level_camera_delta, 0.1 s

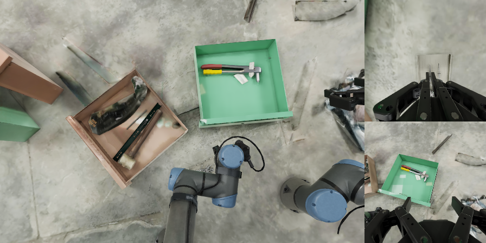R 441 594 181, -18 86 47, 93 -1 36, 87. L 168 994 -41, 5 99 -9, 42 -11 -90, 7. Camera 1027, 0 99 14, 100 0 0

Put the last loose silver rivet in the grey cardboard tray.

L500502500500500500493
